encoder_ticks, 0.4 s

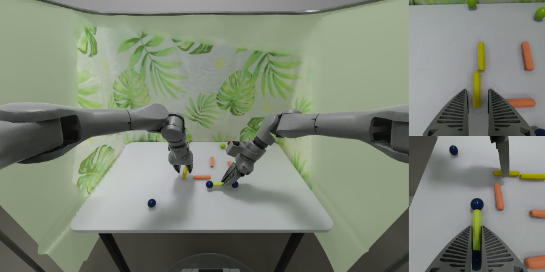R joints 13 -42 -105 -76 42 -17 54, 419 -68 37, -1 50 -86, 100 1 0, 17. L joints -11 36 97 -81 -137 34 55, 503 122 36, 37 -2 -93, -3 -100 1, 44. Base. Camera -120 23 596, 86 0 -50, 0 -100 0
2201,1574,851,1182,2527,1857,2661,17,1919,2453,3157,1131,494,2431,2674,44,0,0,2048

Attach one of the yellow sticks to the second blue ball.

2201,1574,851,1182,2527,1857,2661,0,1891,2438,3219,1143,484,2405,2637,46,0,0,2048
